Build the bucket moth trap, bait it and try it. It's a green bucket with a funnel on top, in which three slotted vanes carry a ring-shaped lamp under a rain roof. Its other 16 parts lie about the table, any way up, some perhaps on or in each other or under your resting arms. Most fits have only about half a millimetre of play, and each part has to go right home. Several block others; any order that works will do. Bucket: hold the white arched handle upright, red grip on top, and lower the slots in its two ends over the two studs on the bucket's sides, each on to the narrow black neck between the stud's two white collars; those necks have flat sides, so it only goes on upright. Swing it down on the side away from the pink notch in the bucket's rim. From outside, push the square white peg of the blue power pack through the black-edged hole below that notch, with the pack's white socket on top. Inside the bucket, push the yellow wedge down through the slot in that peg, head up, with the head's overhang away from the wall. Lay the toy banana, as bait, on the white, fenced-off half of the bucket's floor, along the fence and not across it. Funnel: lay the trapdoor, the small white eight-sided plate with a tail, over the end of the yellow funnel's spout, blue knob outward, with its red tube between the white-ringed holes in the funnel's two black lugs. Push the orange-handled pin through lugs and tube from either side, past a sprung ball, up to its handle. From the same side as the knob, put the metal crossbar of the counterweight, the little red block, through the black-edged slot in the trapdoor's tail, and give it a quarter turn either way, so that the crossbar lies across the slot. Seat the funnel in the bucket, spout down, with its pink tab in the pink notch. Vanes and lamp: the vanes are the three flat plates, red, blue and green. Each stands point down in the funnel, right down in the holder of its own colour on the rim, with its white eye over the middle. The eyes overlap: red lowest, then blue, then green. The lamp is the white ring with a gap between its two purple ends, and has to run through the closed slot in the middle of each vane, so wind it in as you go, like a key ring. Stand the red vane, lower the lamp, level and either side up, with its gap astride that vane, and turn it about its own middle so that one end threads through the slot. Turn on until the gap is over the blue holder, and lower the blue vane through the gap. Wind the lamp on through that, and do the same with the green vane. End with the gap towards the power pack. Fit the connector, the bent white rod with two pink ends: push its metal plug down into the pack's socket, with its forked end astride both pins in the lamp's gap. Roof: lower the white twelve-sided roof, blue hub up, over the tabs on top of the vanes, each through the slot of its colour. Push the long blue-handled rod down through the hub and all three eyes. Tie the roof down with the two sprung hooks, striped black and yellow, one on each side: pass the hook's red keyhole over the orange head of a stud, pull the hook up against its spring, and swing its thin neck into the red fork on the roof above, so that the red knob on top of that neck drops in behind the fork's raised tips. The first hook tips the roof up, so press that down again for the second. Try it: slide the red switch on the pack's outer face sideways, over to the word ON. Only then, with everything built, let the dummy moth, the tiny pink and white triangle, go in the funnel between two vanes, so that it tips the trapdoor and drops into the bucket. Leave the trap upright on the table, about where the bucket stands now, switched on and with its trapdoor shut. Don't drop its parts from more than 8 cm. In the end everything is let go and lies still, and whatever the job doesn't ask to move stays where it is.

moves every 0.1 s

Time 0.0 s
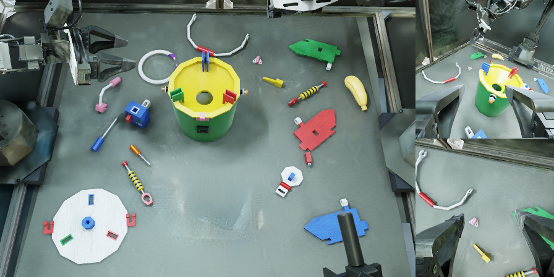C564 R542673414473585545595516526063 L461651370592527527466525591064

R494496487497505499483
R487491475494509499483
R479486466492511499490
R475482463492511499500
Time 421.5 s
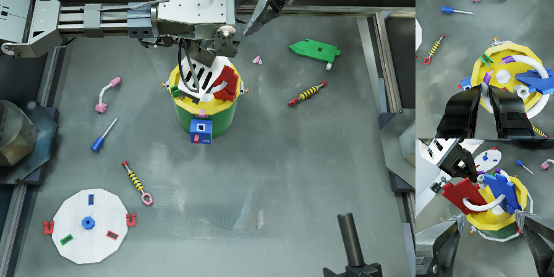C564 R512649381440541431440534572063 L492661352475596511464501407009

L500499501498494500491
L499499501498496501491
hold
hold
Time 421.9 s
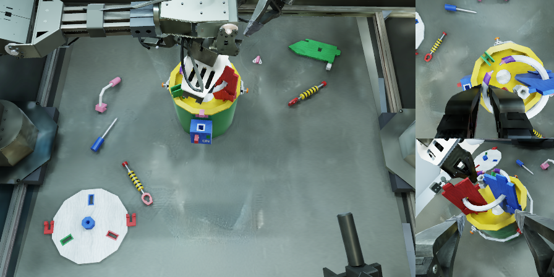C564 R512649381440541431440534572063 L492661352475596509467500406009

L499500502
hold
hold
hold
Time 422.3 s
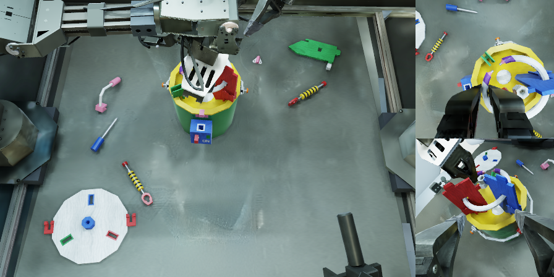C564 R512649381440541431440534572063 L492661352474596508468499405009

L499500502
hold
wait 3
L499502500502500497491
L499505499503500494491
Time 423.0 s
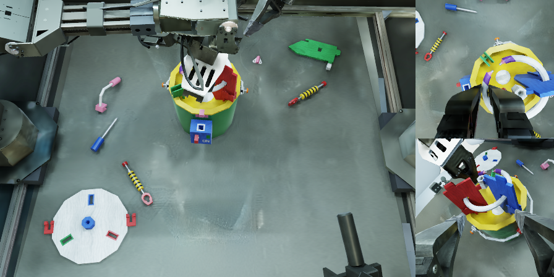C564 R512649381440541431440534572063 L492661353476597508468500405009

L499505499504500491491
L498505498504501491491
L498503498503501494491
L498501498502501497491
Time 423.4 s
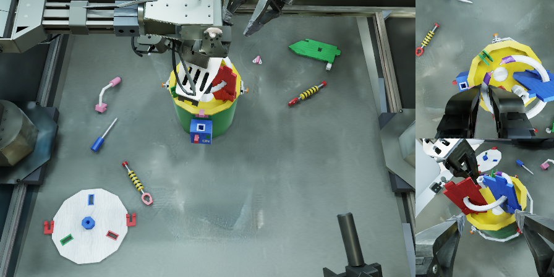C564 R512649381440541431440534572063 L493663353485598512469507405009

L497501497
L498501497
L497501498
L498500498
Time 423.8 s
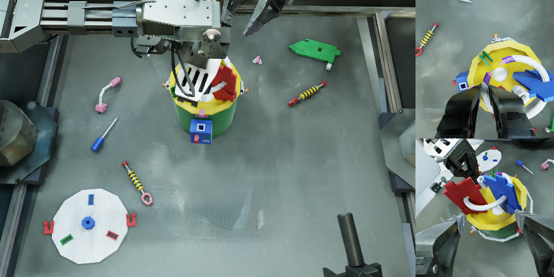C564 R512649381440541431440534572063 L493663353485598513469507405009

L498501498
L498500498
L498500498
hold
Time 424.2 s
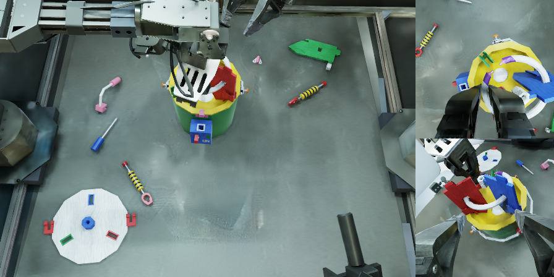C564 R512649381440541431440534572063 L492663353485598513469508405009

hold
hold
L500500499500500501515
L500500499500500500515
L501500499500500500512
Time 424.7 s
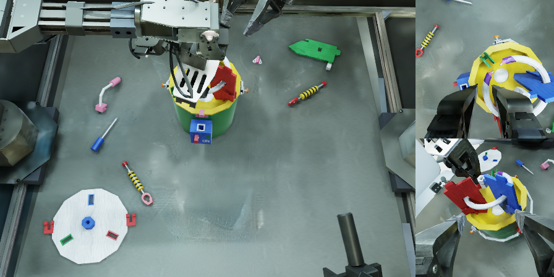C564 R512649381440541431440534572063 L492663353485598513468508405022

hold
hold
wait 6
L502488499
L503474499500501500500
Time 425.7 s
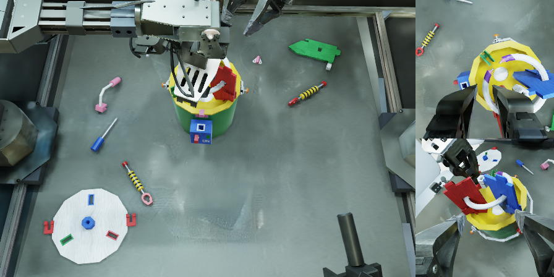C564 R512649381440541431440534572063 L492660352485598513469508405023

L498470499501507500500
L492472499503512500500
R511507502506496498469 L486475499505517500500
R522515504513493495469 L483474499506520499500
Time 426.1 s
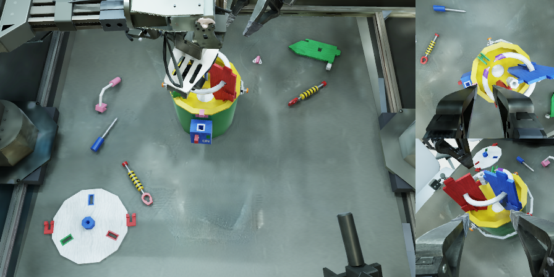C564 R513651381443545431439533572043 L490652352488598518455511411023

R531518508517491494482 L479480501506521499500
R534519508519490493500 L477485502506521500500
R537521510519491492500 L477488502507521500500
R536522508519490492500 L477490502507521500500
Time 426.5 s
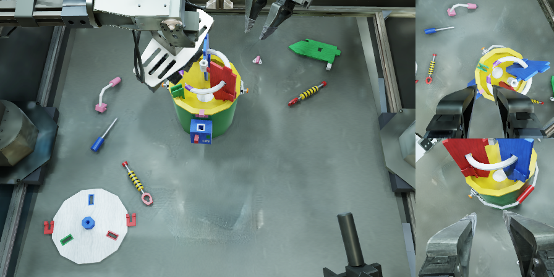C564 R524657384455564437433522570033 L484646352494596527434517427023

R536522508519490492500 L477491502507521500500
R537523509518490492500 L477491502507521501500
R537523508518490492500 L477492503507522501500
R536523509519491492500 L478492503507522501500
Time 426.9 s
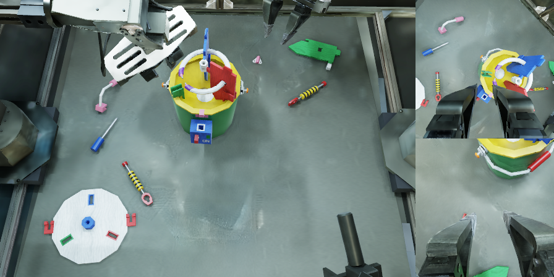C564 R536664387469581449426513566033 L477643353503594534417522448023

R536523508519491492500 L478493503507521501500
R536523508519490492500 L478493503507521501500
R536523507518489492500 L478494502507522501500
R535523506518489492500 L479495502507522501500
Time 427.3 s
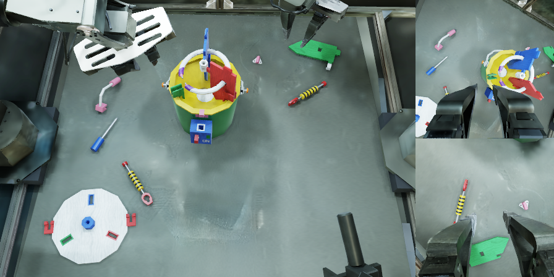C564 R548671390481593467420505559033 L469639353514591538407525473023

R535524506519489492500 L479494503508521501500
R535524506519489492500 L479494503508521501500
R534524506519488491500 L479495503508522501500
R535524506518488491500 L480495504508521501500
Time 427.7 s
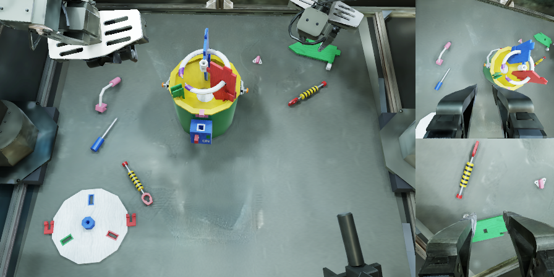C564 R559678393493599488413500550033 L462635354525588540404527500023

R535526506518488491500 L480496503507521501500
R535527507518489491500 L481497502507521501500
R524520504512492494500 L487500502506514502500
R519519504509494495500 L490501502505512502500
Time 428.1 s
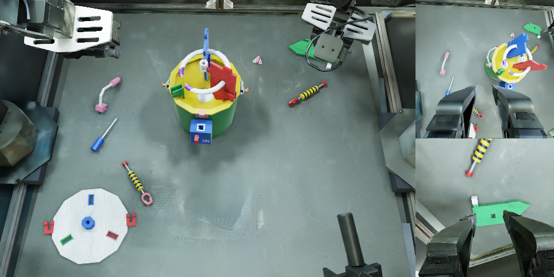C564 R568684395500600506409498541033 L457632354534586539406528520023

R518521503508495494500 L490502502505512502500
R518521503508495494500 L490502502505512502500
R515518501506495495500 L493502501504510502500
R511517500503496496500 L494503501504509503500
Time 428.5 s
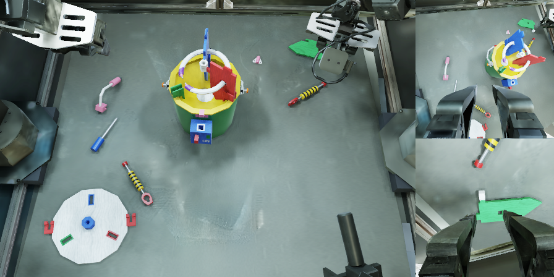C564 R573689397504599516407498536033 L453630355540584537410527534023

R507516500501497497500 L494505501504508503500
R506516499500498497500 L495505501504507502500
R505517498 L496505500504507502500
R507517498 L497505500504507503500
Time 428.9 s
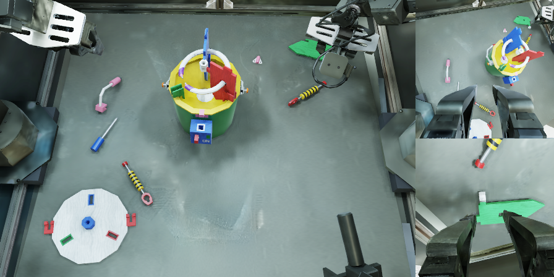C564 R573692397504598517406497535033 L451630355543583536413527541023

R506517499 L497505501504507503500
R507516499 L497505502503506503500
R507513498 L498506501502504503500
R507510498 L500507501502502502500
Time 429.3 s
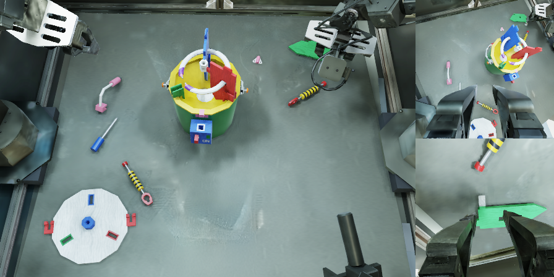C564 R573694397504598518406497534033 L450629354545582535416526547023

R507509498 L501508502502501502500
R507508498 L502508502502501503500
R507508498 L502507502502501503500
R507507498 L502507502502501503500
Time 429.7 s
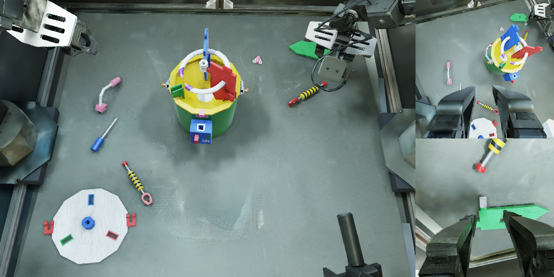C564 R574695397504598517406498534033 L449629354545582535416526548023

R505506498 L502506501
R504504499 L501504502
R502502499 L500502502
hold
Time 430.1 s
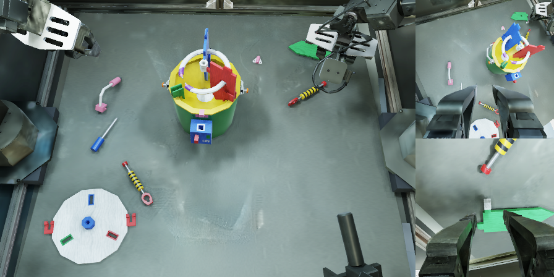C564 R575697397506599516406500534033 L450630355544583536416524548023

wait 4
R501507502
R501511502501500500500
R501513503
R500508502
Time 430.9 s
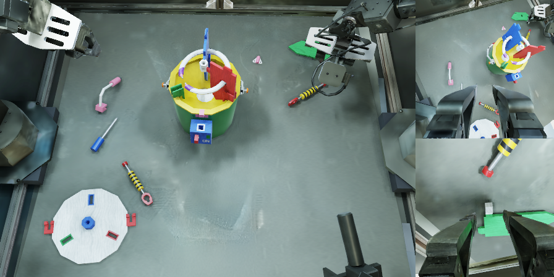C564 R575700397506598517406500534033 L450630355544583536416524548023

R500507502
R500507502
R500508502
R500508502
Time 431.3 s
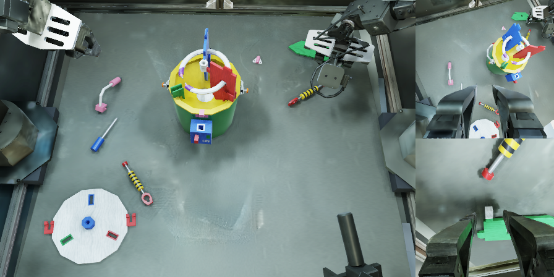C564 R575702398506598517406500534033 L450630355544583536416524548023

R500507502
R500506502
R500504501
hold
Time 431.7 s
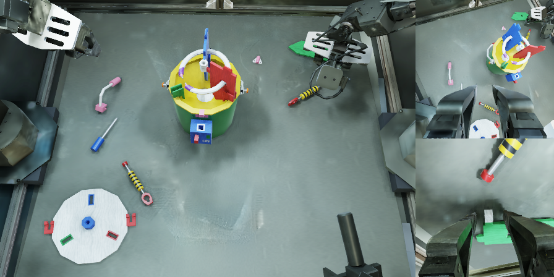C564 R575704398506598517406500534033 L450630355544583536416524548023

hold
hold
hold
R500500500500500500467
R500500500500500500467
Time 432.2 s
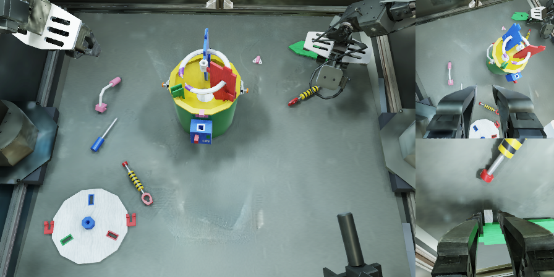C564 R575705398506598517406500534014 L450630355544583536416524548023

R500500499500500500482
R500500500500500500492
R500500500500500500492
R500500500500500500492
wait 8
R500486500
R499472499500501501491
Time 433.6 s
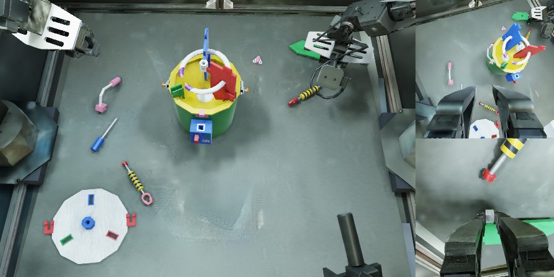C564 R576703398507598516406501535010 L450630355544583536416524548023

R494461495497506504491
R488457492496510507492
R489469495497509506491
R486470493496511508491
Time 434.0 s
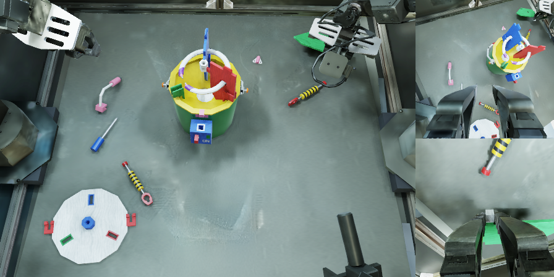C564 R575692394504599510410499544010 L450630355544583536416524548023

R484469488493514509491
R482466485492517511491
R481466485491517512491
R481467485491518512491
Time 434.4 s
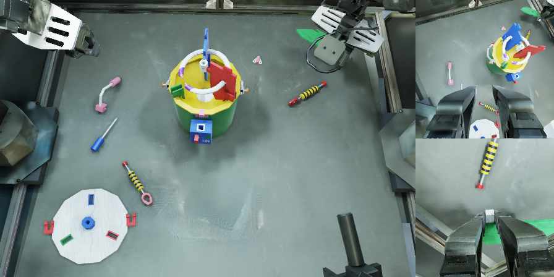C564 R571683388494600500421496561010 L450630355544583536416524548023

R480467485492518512491
R480468484492518512491
R480468485491518512492
R481468484491518511491
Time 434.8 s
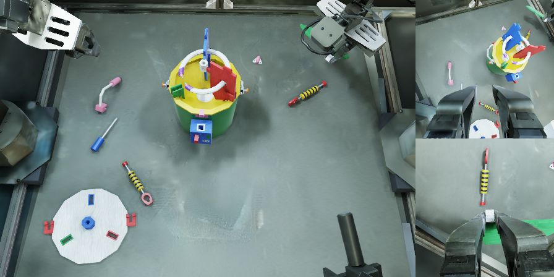C564 R566674381482598491437495578010 L450630355544583536416524548023

R481467485491518511491
R480467485492517512491
R480467484492517512491
R480467484491517512491
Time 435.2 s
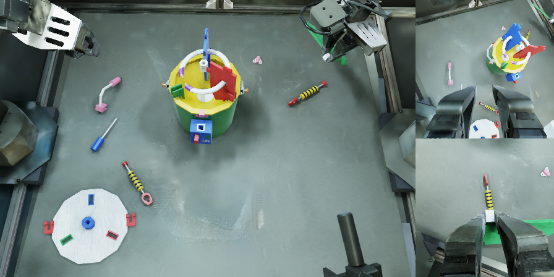C564 R561666375468594486457499590010 L450630355544583536416524548023

R480466484491517512491
R480466484491517512491
R480466484492517512491
R479466483492517513491
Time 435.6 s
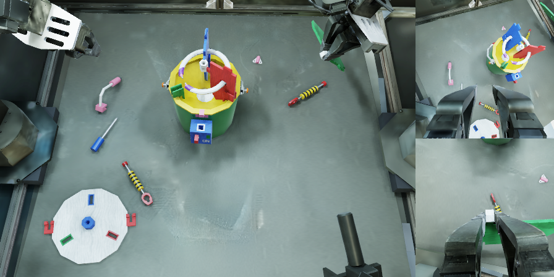C564 R556656370454587485479506598010 L450630355544583536416524548023

R479467481492516513491
R480468480491516512491
R482470480491516511491
R482472480491516511491 L514502495502499499500
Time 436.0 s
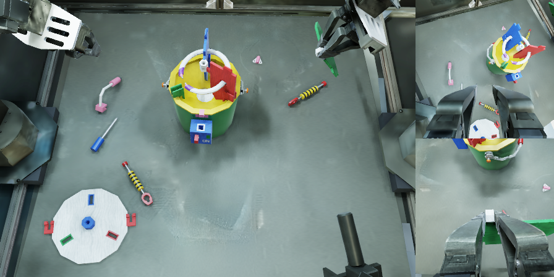C564 R551646363440579488499515599010 L450631355543582536415524548023

R482473481491516511491 L528503490503498498500
R487480486494510508491 L526503489
R489485488496508507491 L529500488502500497500
R489487489496509506491 L534498487503499496500
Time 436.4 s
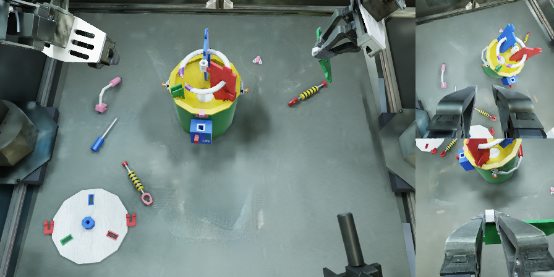C564 R547641359432573492513523596010 L459633352543581540414522546023

R487486488495510507491 L540499483503499496500
R490488491497506505491 L529497487502500497500
R491490492497507505491 L529496487503500496500
R490491491496509506491 L534497487503498496500
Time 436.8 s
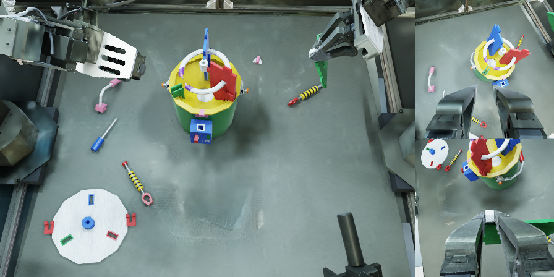C564 R545638356428569496523530593010 L470635348543579544414522545023

R488490489496510507491 L540498483503499495500
R490491491498507505491 L529496487502500496500
R491492491498506505491 L529496487502499496500
R490492491496508506491 L534495486503498495500
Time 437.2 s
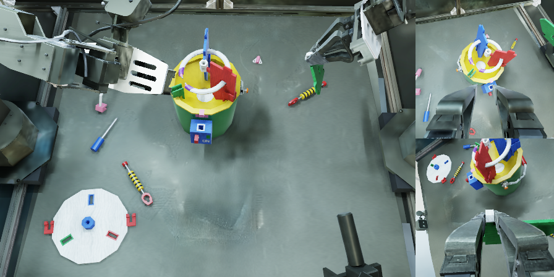C564 R542636353424565501532536588010 L481637344544576548413522544023

R488491490496510507492 L539497483503498495500
R491493491498506506492 L528495487502500496500
R490492490498505507491 L528494487502500496500
R490492491497507508492 L533494486503499495500
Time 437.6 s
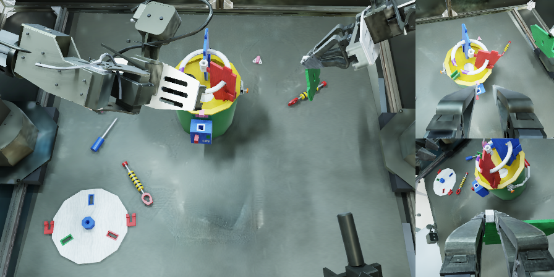C564 R540635350420560506539543581010 L492638340545573552413522544023

R488492488496508508491 L539494484503498495500
R491493490498504506491 L528493487502499495500
R491494491499503506492 L527493487502499495500
R491494492498505506492 L532492486502498495500
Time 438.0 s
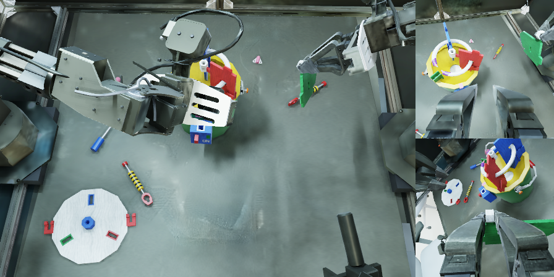C564 R537634347417555510543551575010 L503640335545570555413522543023

R490495489497505507492 L538493483503498495500
R492495490500502506491 L527492487502499495500
R493497492501502505492 L527492488501499495500
R492497492500503505492 L531491487502498494500
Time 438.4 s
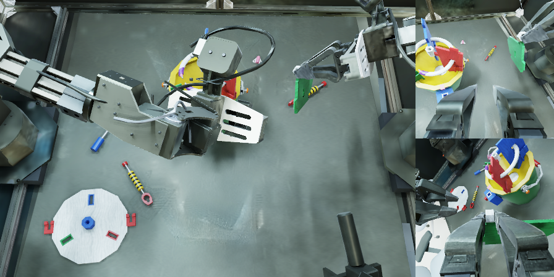C564 R536634345415550514545556569010 L514642331546567559412523542023

R492498491499503504492 L534492486502498494500
R493498493500502503492 L526490488502499495500
R493499493500502503492 L521490491501499495500
R492499492500502504492 L518489494501499496500
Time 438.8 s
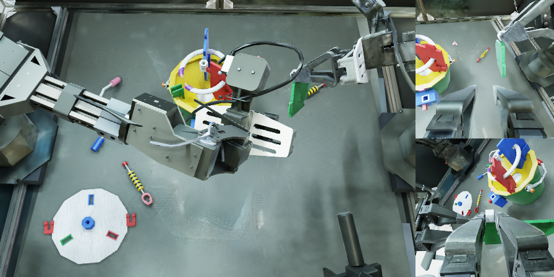C564 R535634343414548517546560565010 L523644328546564561412524541023

R492500491501502503491 L516490495501499496500
R493500492501502502492 L514488496500500496500
R495500493 L509487497500500496500
R496499496 L507485500499500496500
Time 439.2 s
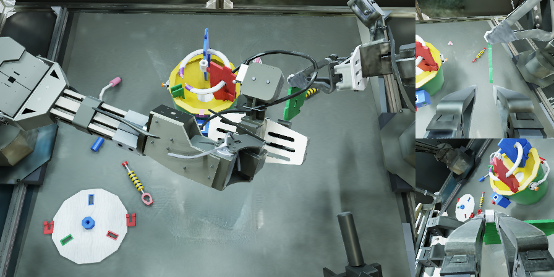C564 R533635341413546520547563562010 L528646327546563562412523541023

R496498497 L505488503500500497500
R497499497 L504488505499500497500
R497498496 L505488508499499496500
R497498497 L505488508499499496500
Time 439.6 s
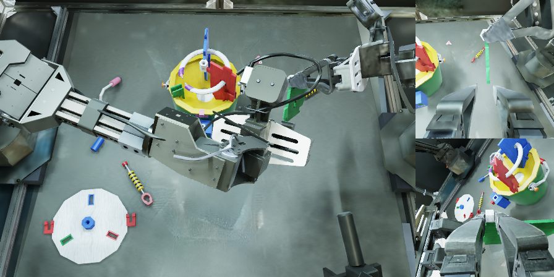C564 R533636341414546520548562562010 L530648327546563563412523542023

R497498497 L504487506499499496500
R498497498 L502484504499500496500
R498497498 L501482503499500496500
R498496499 L500483504499499496500
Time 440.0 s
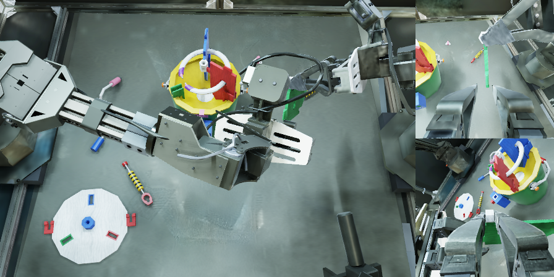C564 R533636341414546520547561563010 L531648328546563562412523542023

R499496500 L500482503499499496500
R499497500 L500483503499499496500
R500498500 L500484503499499497500
L499486502499500497500
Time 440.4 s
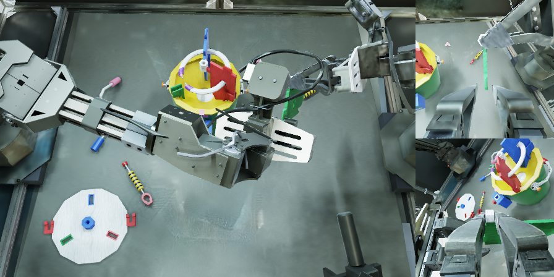C564 R532635341413546519547562563010 L531647328547562563412525541023

L499488501
L499493500
hold
L499502500
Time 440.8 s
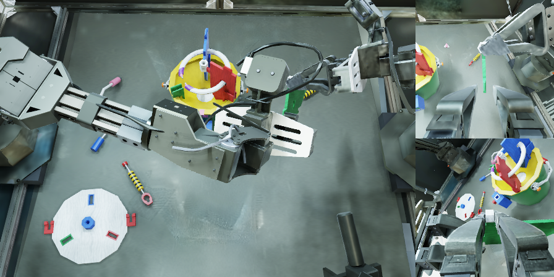C564 R532635341413546519547562563010 L531644328548562562413527541023

hold
hold
L503506504499498499500
L507510507499497499500
L507511510499497499500
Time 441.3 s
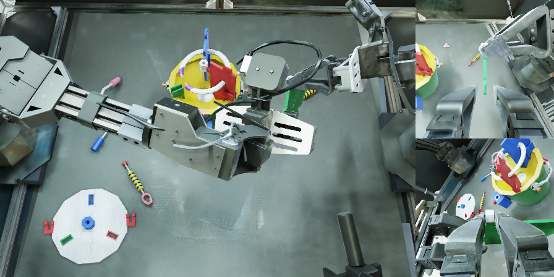C564 R532635341413546519547562563010 L531644329548562562413528540023

L508513509
L508514506
L507516504
L507514505
